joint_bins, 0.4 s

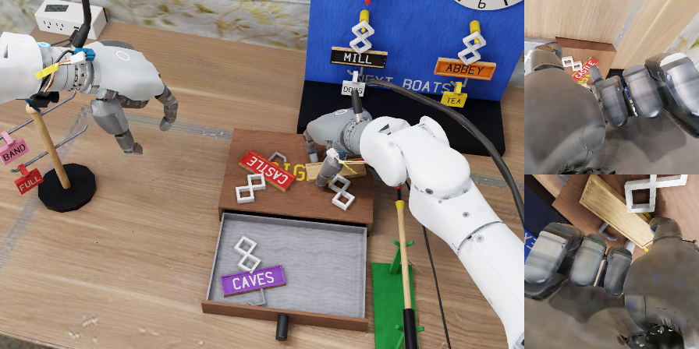R joints -5 -17 -58 -60 -48 2 31, 674 14 57, 2 -1 -100, -95 -32 -2, 30, tips -44 -140 233, -42 -182 235, -15 -140 134, 6 -140 130, 26 -146 123. L joints 21 70 32 -97 23 -28 -31, 568 262 210, 2 1 -100, 91 -42 1, 43, tips -45 145 226, -44 199 227, -16 156 126, 5 157 121, 24 162 112. Camera 36 -18 883, 59 12 -80, 20 -98 0

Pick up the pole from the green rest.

129 128 128 129 129 128 129 120 126 132 129 127 125 129 128 128 128 128 128 128 128 128 128 128 128 128 128 128 128 128 122 128 128 128 128 128 128 128 128 128 128 128 128 128 128 128
